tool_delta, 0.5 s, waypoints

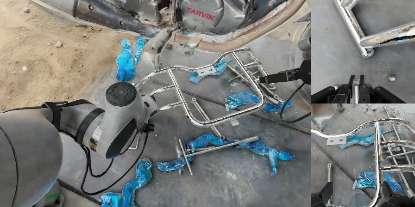R 408 477 357, -32 84 44, 93 18 33, 89. L -67 661 221, 3 100 9, 99 -2 -14, 13. Camera 697, 0 88 47, 100 0 0

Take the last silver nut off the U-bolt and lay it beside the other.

R500500500500500500501 L496520501502501500487
